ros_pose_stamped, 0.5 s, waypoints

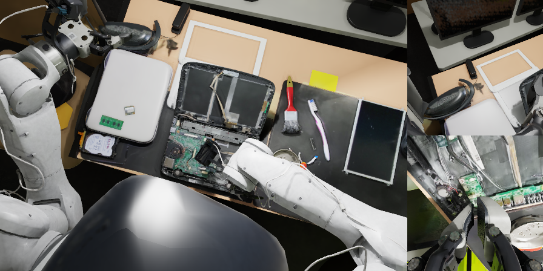R 289 -74 51, -1 1 -100, 98 -18 -1, 3. L 458 338 356, 93 -27 -25, -28 -96 1, 120. Camera 190 -8 1045, 16 7 -99, 41 -91 0
right_pose: {position: {x: 0.2894, y: -0.0737, z: 0.0512}, orientation: {x: -0.767, y: -0.642, z: 0.000, w: 0.005}}
right_gripper: {position: 0.0031}
left_pose: {position: {x: 0.4583, y: 0.3381, z: 0.3564}, orientation: {x: 0.783, y: -0.110, z: 0.606, w: 0.088}}
left_gripper: {position: 0.1202}

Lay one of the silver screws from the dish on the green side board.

right_pose: {position: {x: 0.2891, y: -0.0752, z: 0.0402}, orientation: {x: -0.766, y: -0.643, z: -0.001, w: 0.001}}
right_gripper: {position: 0.0000}
